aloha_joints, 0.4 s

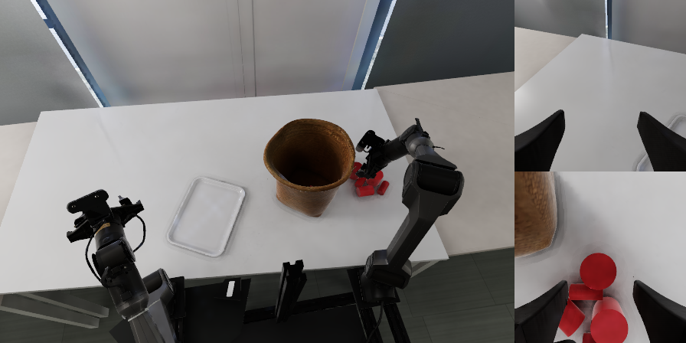R joints -19 108 -67 29 52 -90, 368 -357 74, 22 30 -93, 77 -63 -2, 73. L joints 27 28 -34 2 43 -2, 172 393 280, 75 44 -50, 46 -88 -10, 79. Camera -182 21 972, 53 -1 -85, -6 -100 -2
[0.466, 0.494, -0.596, 0.036, 0.758, -0.034, 0.79, -0.340, 1.889, -1.161, 0.498, 0.905, -1.569, 0.73]

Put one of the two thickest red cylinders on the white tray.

[0.466, 0.494, -0.596, 0.036, 0.758, -0.034, 0.80, -0.310, 1.935, -1.131, 0.531, 0.835, -1.590, 0.73]
